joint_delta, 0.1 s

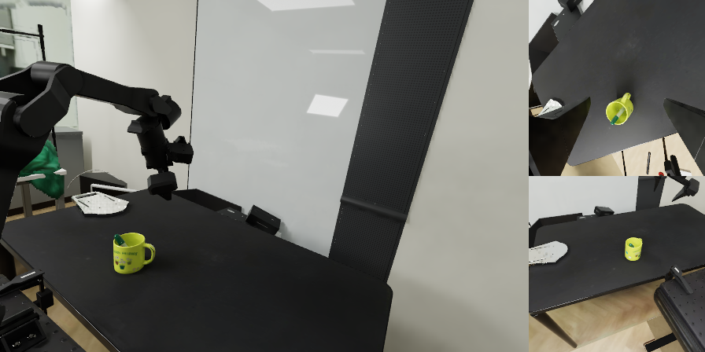R joints 19 111 103 -55 1 57, 451 151 306, 43 13 -89, -54 -76 -37, 86. Camera -19 -372 553, 86 43 -27, 48 -87 13

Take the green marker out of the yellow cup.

R544601577471493639500
